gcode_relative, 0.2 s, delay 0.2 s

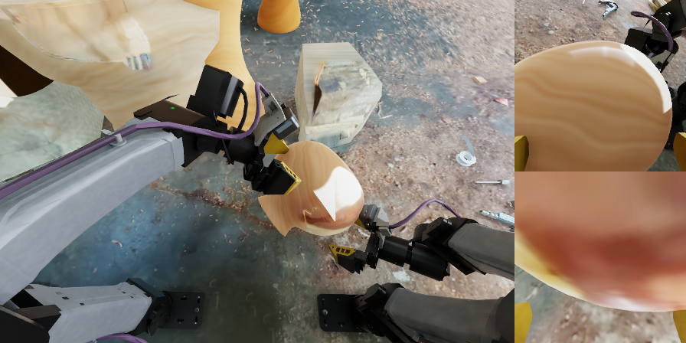R 169 -197 50, 43 78 -45, 81 -55 -19, 93. L 267 -53 211, -7 -88 -46, -93 -11 36, 93. Camera 58 4 571, 47 1 -88, 2 -100 -1

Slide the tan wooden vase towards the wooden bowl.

T1 G91 G1 X-0.1 Y-0.7 Z-0.4 A-0.1 B0.1 C0.0 S93.0
T2 G91 G1 X0.6 Y0.0 Z-0.6 A0.2 B0.0 C0.0 S93.0
